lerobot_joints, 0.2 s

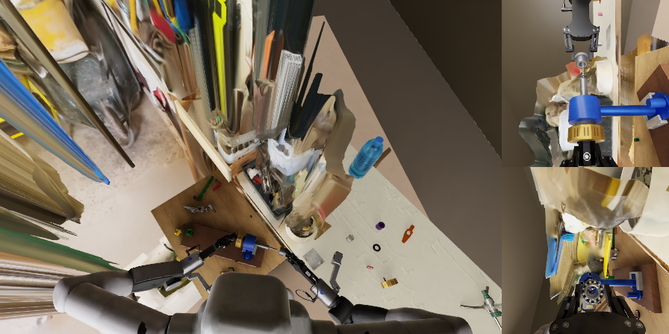R joints 26 77 -103 -116 136 -20 53, 268 -120 101, 68 73 0, -1 0 -100, 36. L joints -45 67 110 -107 41 7 47, 318 85 98, 59 -81 -1, -1 0 -100, 24. Camera 37 12 1202, 47 2 -88, 5 -100 1
{"right_j1.pos": 26.1, "right_j2.pos": 77.1, "right_j3.pos": -102.5, "right_j4.pos": -116.5, "right_j5.pos": 136.1, "right_j6.pos": -20.0, "right_j7.pos": 53.0, "right_grip.pos": 51, "left_j1.pos": -44.6, "left_j2.pos": 67.5, "left_j3.pos": 110.0, "left_j4.pos": -107.2, "left_j5.pos": 41.0, "left_j6.pos": 7.1, "left_j7.pos": 47.2, "left_grip.pos": 34}

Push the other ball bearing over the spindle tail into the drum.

{"right_j1.pos": 26.3, "right_j2.pos": 76.9, "right_j3.pos": -102.3, "right_j4.pos": -116.8, "right_j5.pos": 136.4, "right_j6.pos": -20.0, "right_j7.pos": 52.2, "right_grip.pos": 0, "left_j1.pos": -44.6, "left_j2.pos": 67.5, "left_j3.pos": 110.0, "left_j4.pos": -107.2, "left_j5.pos": 41.0, "left_j6.pos": 7.1, "left_j7.pos": 47.2, "left_grip.pos": 0}
